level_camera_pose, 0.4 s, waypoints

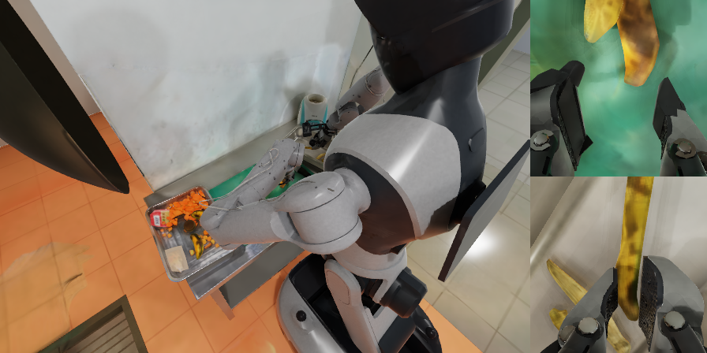R 237 813 834, -42 90 6, 2 -6 100, 14. L 67 802 622, -4 96 28, 99 8 -14, 40. Camera 859, 0 78 62, 100 0 0
R559703459458590506502494600014 L517701405496596528599508486040

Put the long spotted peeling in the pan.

R559707459458590506502494600008 L519701407496596528598509484040
